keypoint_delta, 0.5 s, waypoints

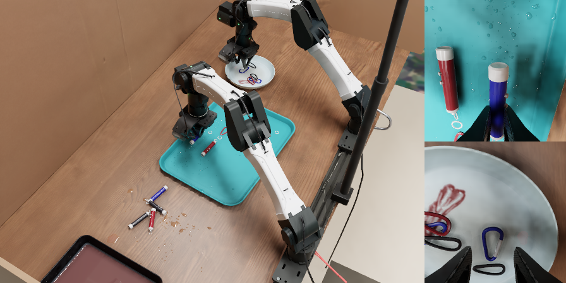R 109 1074 1313, 1 100 0, -70 1 71, 38. L -42 1079 972, 1 100 -1, -84 2 55, 12. Camera 1120, 0 76 66, 100 0 0

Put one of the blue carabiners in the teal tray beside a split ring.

R506507506504499494498500501 L504500499504500499492501508
